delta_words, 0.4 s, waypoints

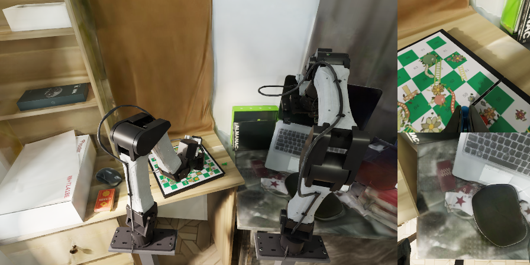R 322 416 659, 3 90 44, 100 0 -8, 98. L -32 662 771, 22 45 86, 97 1 -25, 7. Camera 714, -2 57 82, 100 3 0

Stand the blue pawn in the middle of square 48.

R right 0 tipaway 0 L left 1 down 7 near 4 tipnear 1 ccw 1 close 3
